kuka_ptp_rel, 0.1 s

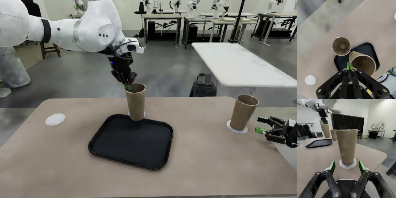R joints -7 26 -41 -133 86 76 -154, 476 -533 54, 57 81 -10, 82 -57 0, 87. L joints -41 8 10 -101 -7 120 9, 549 54 210, 12 -18 -98, -59 -81 8, 5. Camera -85 -31 577, 83 -1 -56, -1 -100 0

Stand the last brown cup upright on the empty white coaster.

R: GRIP(86.4)
L: PTP_REL {A1 0.31, A2 -0.37, A3 0.08, A4 -0.47, A5 -0.03, A6 0.12, A7 0.39}
L: GRIP(0.0)
